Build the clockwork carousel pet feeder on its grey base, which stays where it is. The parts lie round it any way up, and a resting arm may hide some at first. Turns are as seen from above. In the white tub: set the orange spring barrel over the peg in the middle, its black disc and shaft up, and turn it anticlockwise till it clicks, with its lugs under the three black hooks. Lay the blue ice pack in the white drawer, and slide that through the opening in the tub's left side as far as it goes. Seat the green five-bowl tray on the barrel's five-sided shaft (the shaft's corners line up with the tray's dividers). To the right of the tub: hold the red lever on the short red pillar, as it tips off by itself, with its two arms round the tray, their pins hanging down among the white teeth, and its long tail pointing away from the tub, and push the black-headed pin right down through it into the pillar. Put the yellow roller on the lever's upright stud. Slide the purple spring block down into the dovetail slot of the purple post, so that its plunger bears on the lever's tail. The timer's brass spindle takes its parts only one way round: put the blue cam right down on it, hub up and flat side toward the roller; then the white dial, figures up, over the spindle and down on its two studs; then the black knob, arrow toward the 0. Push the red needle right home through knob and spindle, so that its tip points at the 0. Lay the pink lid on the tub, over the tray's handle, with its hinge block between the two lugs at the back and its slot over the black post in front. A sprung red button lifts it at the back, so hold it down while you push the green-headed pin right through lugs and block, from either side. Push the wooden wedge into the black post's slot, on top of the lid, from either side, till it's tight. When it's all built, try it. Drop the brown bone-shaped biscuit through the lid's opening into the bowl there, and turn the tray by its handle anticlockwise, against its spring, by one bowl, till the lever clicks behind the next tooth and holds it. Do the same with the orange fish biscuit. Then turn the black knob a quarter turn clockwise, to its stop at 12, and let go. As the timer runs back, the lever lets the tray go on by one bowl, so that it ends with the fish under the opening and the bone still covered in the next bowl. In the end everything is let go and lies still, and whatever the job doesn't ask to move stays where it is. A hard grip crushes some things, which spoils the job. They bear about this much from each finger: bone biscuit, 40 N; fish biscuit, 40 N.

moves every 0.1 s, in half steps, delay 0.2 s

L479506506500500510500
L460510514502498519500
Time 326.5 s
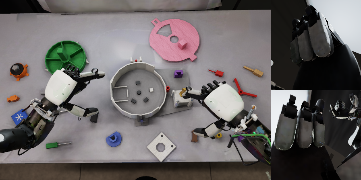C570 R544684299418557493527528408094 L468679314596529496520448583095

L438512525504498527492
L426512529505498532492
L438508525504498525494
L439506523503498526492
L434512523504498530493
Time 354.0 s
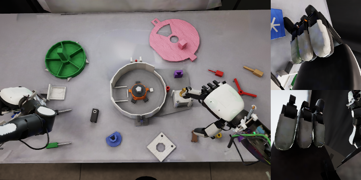C570 R544684299418557493527528408094 L394710301487598488439501579042

L500500500500500500462
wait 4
L500484500
L500468500
L505456506501504502490
L513450513501508502490
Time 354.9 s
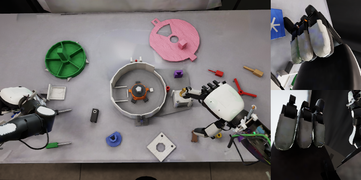C570 R544684299418557493527528408094 L394709301487598487439502579042

L532460521502520499490
L547468529503528497490
L559480532502534499490
L568490533502538499490
L549496520500526497490
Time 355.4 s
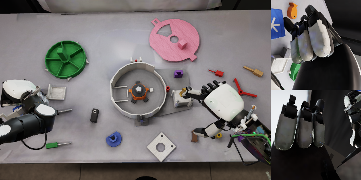C570 R544684299418557493527528408094 L401700306484598490454501589042

L549496520499526498490
L558492528500532500490
L544494523502524499490
L545496520500524497490
L543494522500524500490
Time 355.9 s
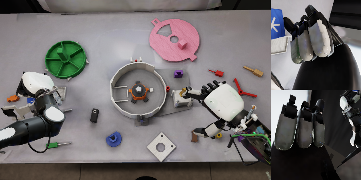C570 R544684299418557493527528408094 L413699313483598495477500597042

L543494522502524499490
L538498518502520499490
L533504515500518500490
L526506513500516500490
L520504509500512500490
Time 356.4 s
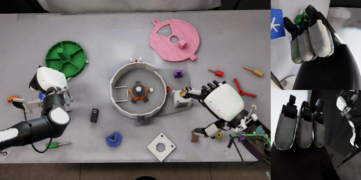C570 R544684299418557493527528408094 L421698317482598498492500600042

L512506506500508500490
L510510502
L508514504500504500490
L507512502
L503510500
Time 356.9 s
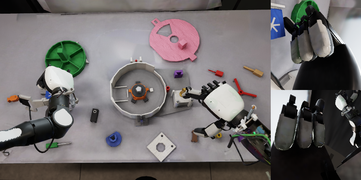C570 R544684299418557493527528408094 L425700319482598500501500600042

L500510500
L500506500
hold
hold
hold
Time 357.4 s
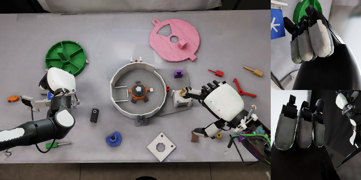C570 R544684299418557493527528408094 L426702319483598500502501600042

hold
L498502510
L498506520
L498510522499502498490
L499510518
L498510514
L499506511
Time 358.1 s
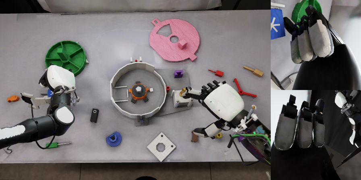C570 R544684299418557493527528408094 L425704322482598499503502600042

L499508508
L498512507
L499512506
L500510503
L500508500
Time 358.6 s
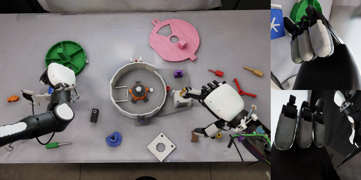C570 R544684299418557493527528408094 L424705324483599500502501600042

L500506500
hold
hold
hold
hold
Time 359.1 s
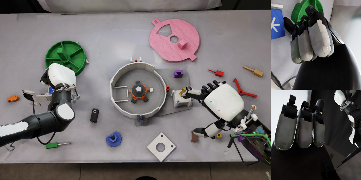C570 R544684299418557493527528408094 L424707325483599500502501600042

L500502500
L500504500499498498490
L502508499
L502508499
L503508500
L500508500
L500504500
hold
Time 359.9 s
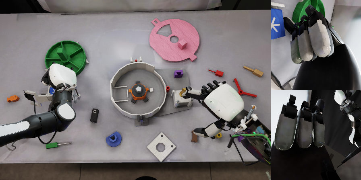C570 R544684299418557493527528408094 L425708325484599499502501600042

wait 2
L500500500500500500516
L500500500500500500516
L500500500500500500512
L500500500500500500508
L500500500500500500506
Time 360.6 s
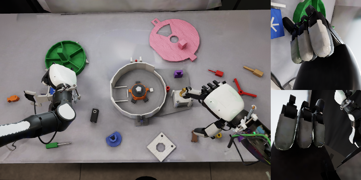C570 R544684299418557493527528408094 L425708325484599499502501600044

L500500500500500500506
L500500500500500500505
L500486500500500500505
L503472500500500500505
L500460500497498497505
L497456500495496494505
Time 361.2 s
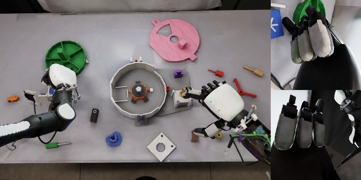C570 R544684299418557493527528408094 L425707325483598498502502600046

L489464499487494487500
L482472499483492483500
L479484499482490474496
L476490499479490468500
L470494498481490467494
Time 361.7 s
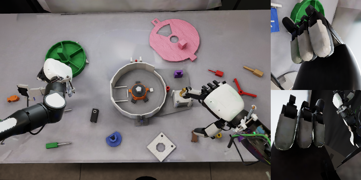C570 R544684299418557493527528408094 L424701323492599487500513599047

L472496497484492464495
L471496495487494462493
L472496494490496459494
L467494494499496460495
L466494496506496459500
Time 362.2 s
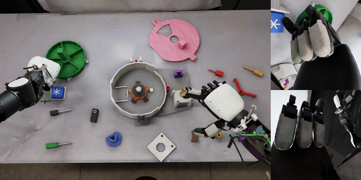C570 R544684299418557493527528408094 L420701322521593471504529596043

L459494497513500472500
L460492499521498475500
L470496501528488475500
L466500499532486479500
L462508497525484483500
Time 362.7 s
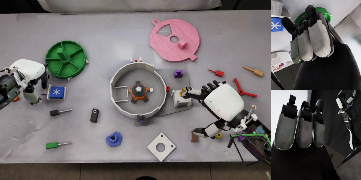C570 R544684299418557493527528408094 L414701321548585479512517598040

L464512493514488489500
L472516494509494492500
L479514496508496494500
L486514496503498495500
L489516493499500493500
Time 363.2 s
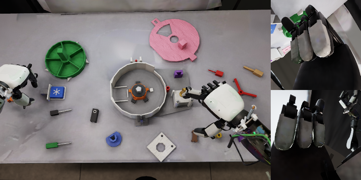C570 R544684299418557493527528408094 L407702321557582496504502600040

L489514493499500493500
L487516493501500494500
L491514492501500494500
L495510494
L499506496
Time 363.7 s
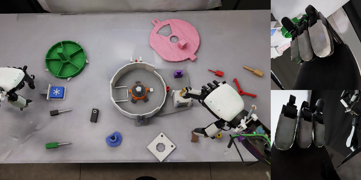C570 R544684299418557493527528408094 L404704320562578498503501600040

hold
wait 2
L510504510
L518506519
L527508524
L530510522
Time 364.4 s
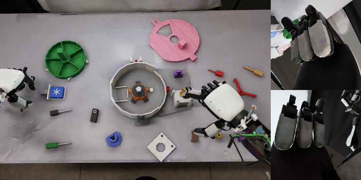C570 R544684299418557493527528408094 L405706321563578498502501600040

L525510516
L522512508
L518514503
L517514502
L516512500497498497500
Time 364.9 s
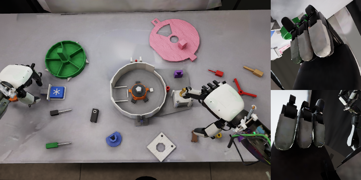C570 R544684299418557493527528408094 L409708325562578498503501600040

L510508500
L510508500
L512510498
L512510498
L509508498
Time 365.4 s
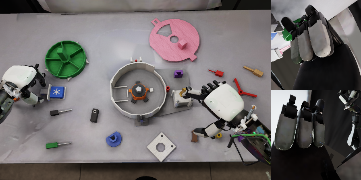C570 R544684299418557493527528408094 L411710325563578498502501600040

L504504499
L503502500500500500462
L503500500500500500462
L503500500500500500477
L502500499500500500487
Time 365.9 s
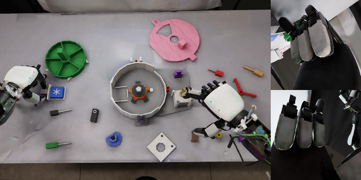C570 R544684299418557493527528408094 L412711325563578498502501600021

L502500499502500499487
L502500499500500500487
hold
hold
hold
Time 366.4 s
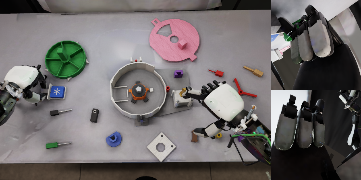C570 R544684299418557493527528408094 L412711325563577498502501600017

hold
L498486501
L497472503
L507462502
L515454506504498502490
L541464503506494501490
L561476500506492498490
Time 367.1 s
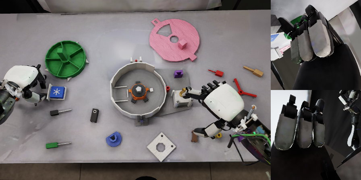C570 R544684299418557493527528408094 L414708324563578497502502600016

L579490493502492493490
L584500489499494493490
L585506488498494491490
L557502495499496493490
L557502495499494493490
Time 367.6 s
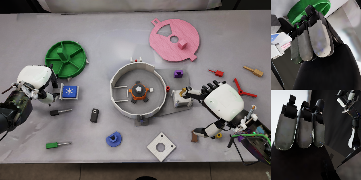C570 R544684299418557493527528408094 L429705323561579502497500600016

L565504494500494497490
L575502494501494494490
L573504492499496493490
L559504494498496494490
L546502496
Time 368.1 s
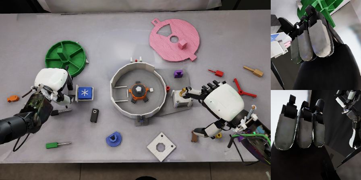C570 R544684299418557493527528408094 L443706321562578504494500600016

L537502498
L526502500
L520500502
L517500502
L518500501
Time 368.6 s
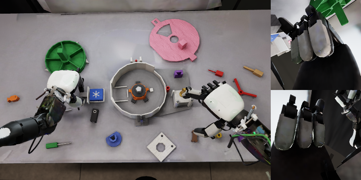C570 R544684299418557493527528408094 L450707320563578504493501600016

L518500501500498500490
L514500502
L515500503
L513500503
L507498502
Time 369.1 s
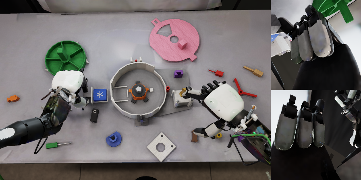C570 R544684299418557493527528408094 L453707320563578504492501600016

L504498502
hold
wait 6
L503500500502498499490
L504500499
L510502497
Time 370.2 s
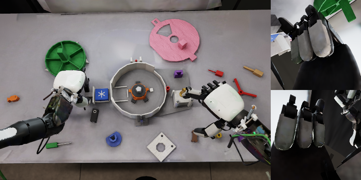C570 R544684299418557493527528408094 L454707320563578505492500600016

L513502497500498497490
L516502497
L516502497
L517500499
L516500500
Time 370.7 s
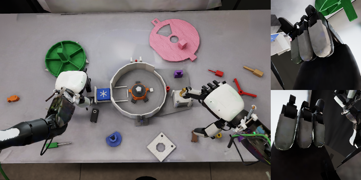C570 R544684299418557493527528408094 L456707320564577506490500600016

L517500499
L514500499
L512500498
L507500499
L506500498
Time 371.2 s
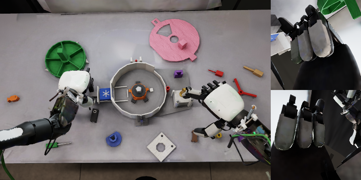C570 R544684299418557493527528408094 L459707320563577507490499600016

L504500499
L504500499
hold
L510500500500498500490
L514500502
L527500501
L531500503
L532500505
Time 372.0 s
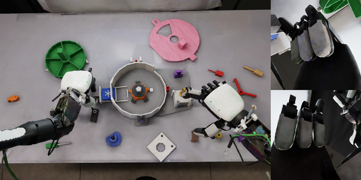C570 R544684299418557493527528408094 L461707321563577507489500599016

L528500506
L522500505
L513500503
L510502502503498500490
L509502505
